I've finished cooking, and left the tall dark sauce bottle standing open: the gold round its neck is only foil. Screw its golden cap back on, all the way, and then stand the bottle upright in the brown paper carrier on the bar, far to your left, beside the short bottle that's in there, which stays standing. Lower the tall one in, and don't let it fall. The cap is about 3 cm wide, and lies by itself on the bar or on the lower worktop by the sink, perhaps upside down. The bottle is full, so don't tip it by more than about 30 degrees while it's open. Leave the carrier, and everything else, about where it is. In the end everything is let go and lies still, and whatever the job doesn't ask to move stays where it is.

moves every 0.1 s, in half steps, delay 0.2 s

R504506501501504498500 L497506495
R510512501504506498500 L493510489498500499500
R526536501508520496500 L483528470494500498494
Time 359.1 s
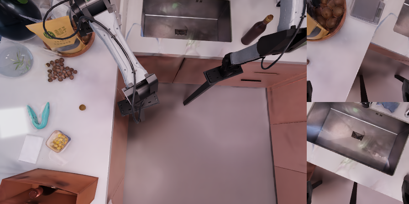C578 R591643408482587545593501535098 L455643355482588543593501536098

R543548499517530496500 L473540451493500496494
R543540502520532496500 L478538452493502496500
R549534513526536494500 L479536453494506498500
R552534523528540492500 L481536455497510497500
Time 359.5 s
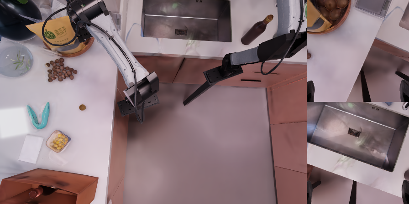C578 R594651406487588546596499529098 L451649350483591538592501539093

R558548521528544492500 L476546445495508496494
R564548520529546491500 L476548445493510496494
R566546522532546490500 L476546448493512496493
R566542524533548492500 L475546450494512498500
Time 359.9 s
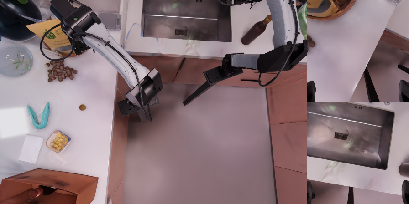C578 R601661405500584553599493512098 L446657341485593532591501541090

R566540524535548490500 L473548448494510495495
R566540524535548490500 L474550447494510495500
R567540523535548490500 L475552450494510495495
R568538521535550490500 L473556451492510494500
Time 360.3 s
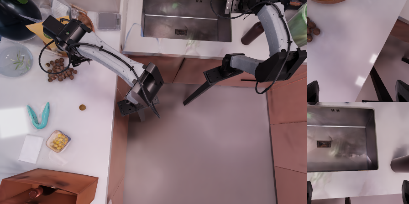C578 R609673405516579560599487491098 L440665332487595527592501540083

R570536520535550490500 L472558450492510494500
R570536520536550489500 L470556448492510494500
R570534520537550490500 L469556447491510495495
R568534519539550488500 L470556446490510494495
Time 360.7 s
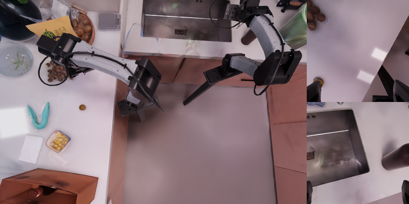C578 R618685406533572561594483470098 L435674322490597522592501540079

R568536519537550487500 L469558444490510494494
R569536517537550487500 L468558442488508492500
R572534517539550488500 L470558440487508494495
R572530517542550488500 L471558441487506494500
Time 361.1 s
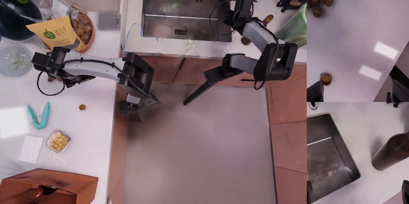C578 R626697406549564559584482449098 L429683314492598517592501539073

R569528517543548487500 L472560440487506494495
R567526517544548485500 L471560439488506492500
R567522520546548486500 L471560439488506492495
R564516520547548485500 L473556443488506492500
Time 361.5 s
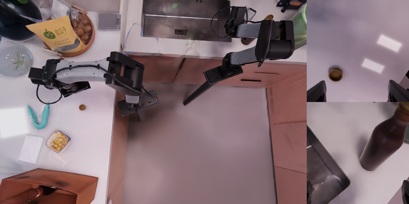C578 R635709405565557551570481432098 L423692304495599510592501538067

R550496519544538488500 L485542459492506494500
R544490516542532488500 L490534465492504494500
R541486517539530488500 L493530471495504493500
R539498510530528489500 L495530472494502492500
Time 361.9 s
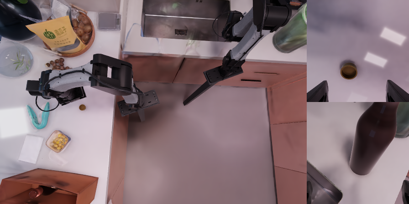C578 R642718406576549543556485418098 L417700296496600505593502537064

R533500507523526491500 L496528473496502492500
R529494509523522491500 L498522477496502492500
R526494506519520493500 L501516480498502493500
R523498501516518493500 L501514483498502493500
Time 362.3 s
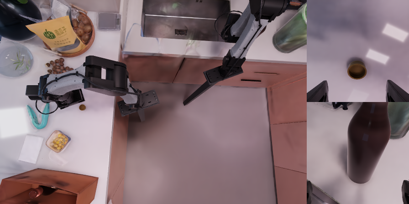C578 R646721407582542539547491412098 L415705292497600502593502536064

R520496498512514495500 L502508488
R518498497511514493500 L502510488500500494500
R520500496510514495500 L502510488500500494500
R520502496510514495500 L502510488500500494500
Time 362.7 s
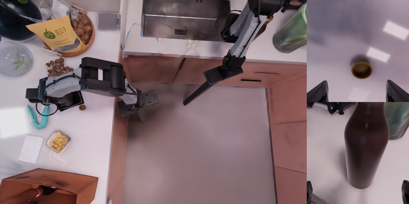C578 R648722407584539537542495410098 L414707290498600500593502536064

R517500496507512495500 L505508491500500494500
R514496496507510495500 L505504494501500493500
R510494498505508497500 L508502496501500493500
R510494495504508495500 L510502498501500493500
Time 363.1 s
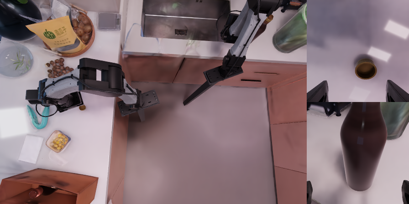C578 R650723408585538536540497408098 L413708289497600499593503536064

R510496495504508495500 L508500496501500493500
R510496495503508497500 L510500498502500494500
R508496494503506497500 L508498496502500494500
R507496495 L508498499
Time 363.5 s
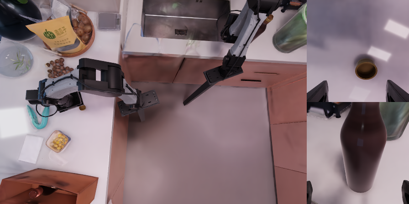C578 R650722408586537535538498408098 L413708288498600499593502536064

R503498497 L506498502
L505500504
L505500504
hold
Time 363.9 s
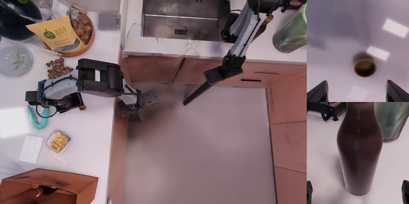C578 R651722407587535534536499407098 L414708288500600499593500536064

hold
hold
hold
hold
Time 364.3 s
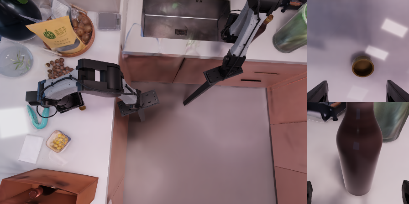C578 R651722407588535533536499407098 L414708288501600499593500536064

hold
R507506504498502499500 L500504500
R516510506500506497500 L504510498
R541520517502514491500 L508524496500500500495
R560524525506520487500 L512536495500500500495
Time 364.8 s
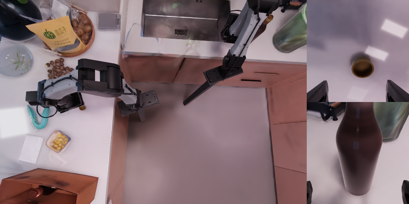C578 R651722407588535533536498407098 L414708288501600500593499536064

R566522527506522484500 L516542493
R559512524506518487500 L511540493499500502495
R548500520506512490500 L504536495499500502495
R541498517505508491500 L500530497
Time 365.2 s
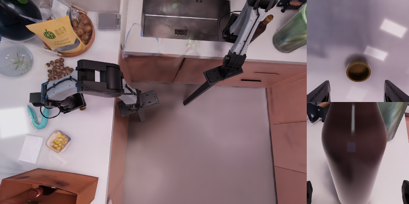C578 R660729410592531524526497403098 L416712288502600500593499535058

R526498509501504493500 L500524497
R520502507 L503522497
R519500508 L504522498
R521500510 L507522498
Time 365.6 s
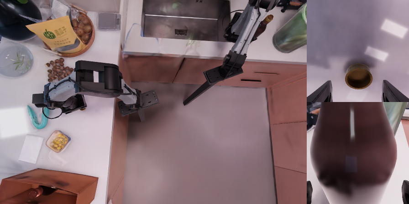C578 R666730412594527520521499402098 L416715287501600500594499535055

R521502513 L505522497
R515502513 L505520497
R514504514500494503500 L505520497
R515506516500494503500 L507522498
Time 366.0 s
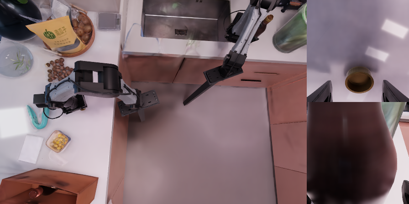C578 R669730411595525518519498402098 L416716287500600500594500535055

R511506515500494503500 L507520498
R505504515499492502500 L507516498
R500504513499492502500 L507514498
R500504513499492502500 L507512498
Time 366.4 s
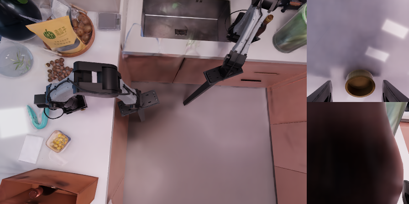C578 R671730412595526517518499402098 L416717287500600500594500535055

R499504510500494503500 L507512498
R499504510 L508512496
R501502508 L507510498
R499502507 L504506498
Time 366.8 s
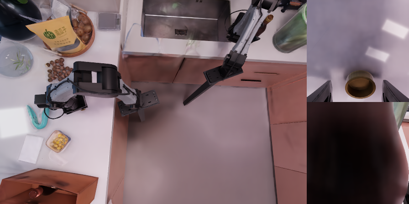C578 R671730413595526519520498402098 L416718287500600500594500535055

R500500506
hold
hold
hold
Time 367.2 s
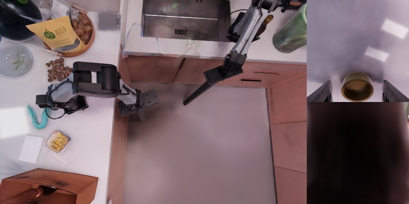C578 R671730414594527520521499402098 L417719287501600500594499535055

hold
hold
hold
hold
hold
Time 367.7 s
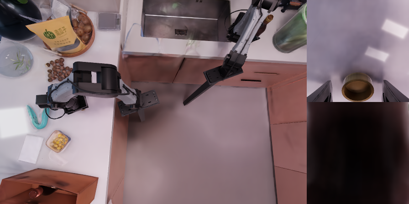C578 R671731414594527520522499402098 L416719287501600500594499535055

hold
R500496500501500498460 L501500498500500500460
R500496500501500498460 L500500500500500500460
R500496500501500498460 L500500500500500500464
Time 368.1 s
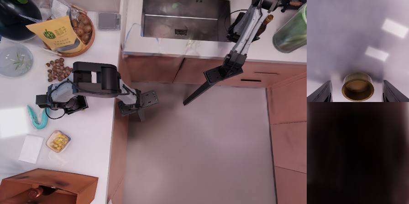C578 R671731413594527520522498402089 L417719287501600500594499535046

R500498500501500498460 L500498500500500500471
R500498500501500498460 L500498500500500500471
R500496500501500498460 L500498500500500500471
hold
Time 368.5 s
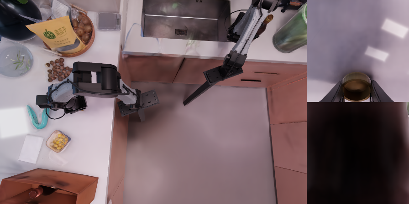C578 R671731413594527520521498402072 L417719287501600500593499535030

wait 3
R499490502 L500492503
R497482503505500497490 L500486503
R492448509512500492490 L507464511502500501490
R489414517519502490490 L512440520504500501490
R470398527523496488490 L520426538510498501490
R455382541532494488490 L524422552517496501490
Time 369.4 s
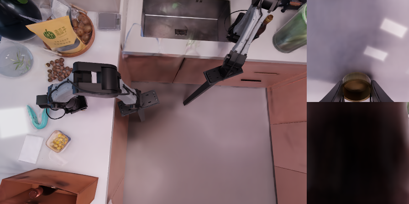C578 R670731413594528521522497403072 L418718287503600500593498536030

R460386544539496486490 L526440556518498500490
R449400538534494487490 L533452563523496498490
R443416527532496490490 L535458564525496498490
R433424520528494492490 L540460568528496498490
